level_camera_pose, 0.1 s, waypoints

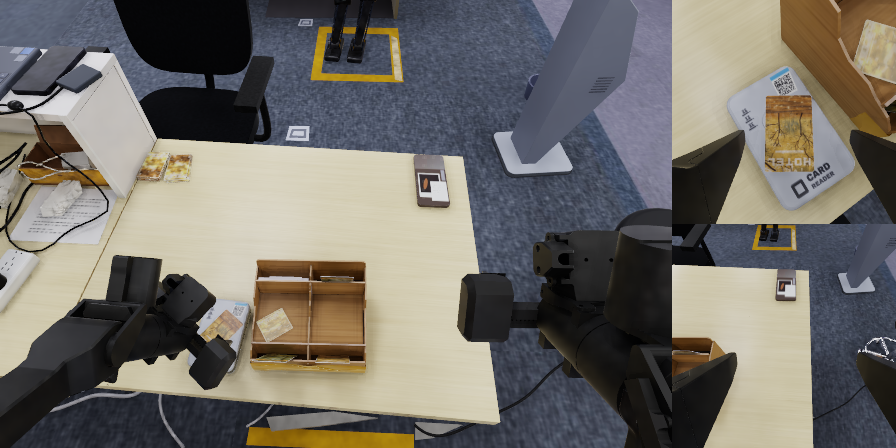R 213 392 195, 2 65 76, 100 -1 -2, 86. L -211 625 222, 31 87 38, 78 0 -63, 76. Camera 696, 0 82 57, 100 0 0
R553598299502565576600499498086 L447656306531587538578500437076

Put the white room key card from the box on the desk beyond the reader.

R553598299502565576600500498086 L447650304531587538578500437077
